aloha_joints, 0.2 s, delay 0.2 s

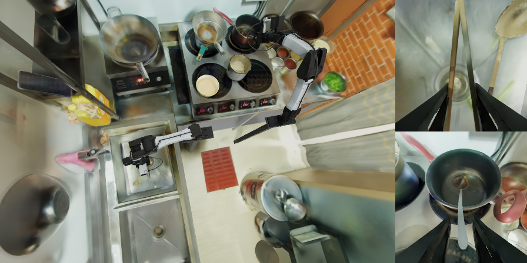R joints 8 123 101 -23 1 0, 580 -224 482, 71 8 -70, 12 -99 1, 40. L joints 99 173 101 -16 -17 -89, -115 710 49, -30 -1 -95, -13 99 3, 45. Camera -185 423 1288, 21 -13 -97, -19 -98 9
[1.722, 3.022, 1.763, -0.276, -0.304, -1.546, 0.46, 0.133, 2.146, 1.769, -0.404, 0.017, 0.004, 0.41]

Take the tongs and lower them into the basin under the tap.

[1.722, 3.101, 1.821, -0.268, -0.302, -1.547, 0.00, 0.133, 2.149, 1.767, -0.398, 0.010, -0.008, 0.41]
